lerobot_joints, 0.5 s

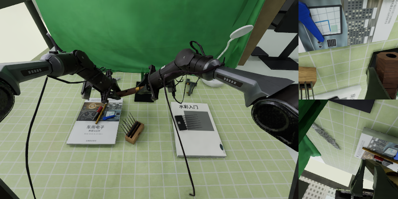R joints 29 122 -102 43 48 84, 415 63 136, 18 68 -71, -94 -9 -32, 21. L joints -7 108 -80 -28 49 -80, 421 168 94, 23 -43 -87, 97 4 24, 28. Camera 13 38 515, 67 -2 -74, 1 -100 4
{"right_j1.pos": 29.4, "right_j2.pos": 122.1, "right_j3.pos": -102.1, "right_j4.pos": 42.9, "right_j5.pos": 48.3, "right_j6.pos": 84.2, "right_grip.pos": 21, "left_j1.pos": -7.2, "left_j2.pos": 108.4, "left_j3.pos": -79.9, "left_j4.pos": -27.9, "left_j5.pos": 49.2, "left_j6.pos": -80.1, "left_grip.pos": 28}

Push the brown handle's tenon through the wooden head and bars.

{"right_j1.pos": 29.5, "right_j2.pos": 122.7, "right_j3.pos": -102.8, "right_j4.pos": 42.7, "right_j5.pos": 48.5, "right_j6.pos": 84.8, "right_grip.pos": 34, "left_j1.pos": -7.2, "left_j2.pos": 108.4, "left_j3.pos": -80.0, "left_j4.pos": -27.9, "left_j5.pos": 49.7, "left_j6.pos": -79.8, "left_grip.pos": 0}
